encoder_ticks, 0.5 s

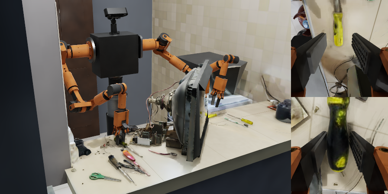R joints 143 -96 -107 -71 6 124 4, 470 -176 18, 1 -8 -100, 25 -96 8, 33. L joints 42 53 -84 -73 131 -122 90, 413 560 94, 0 -22 -98, 100 -2 1, 39. Camera 1911 -775 860, -83 44 -34, 47 88 0
3672,955,834,1239,2117,3457,2088,33,2524,2650,1089,1212,3540,663,3069,39

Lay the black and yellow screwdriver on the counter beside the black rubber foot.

3714,949,847,1194,2120,3545,2088,48,2528,2651,1089,1212,3541,663,3068,41
